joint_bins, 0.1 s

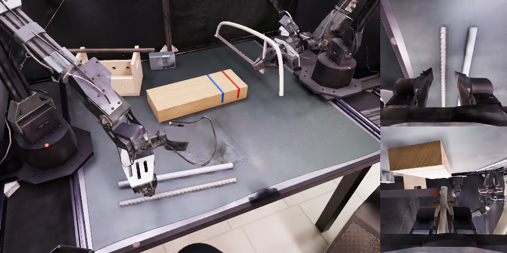R joints -13 -19 84 -10 -52 10, 44 -177 124, 9 97 -23, -99 11 8, 2. L joints -51 -3 41 6 45 -49, -225 260 58, -3 -14 -99, 99 -13 -1, 35. Camera -619 305 596, 68 -26 -68, -36 -93 -1

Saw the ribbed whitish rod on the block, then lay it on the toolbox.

128 128 128 128 128 128 0 128 128 128 128 128 128 167
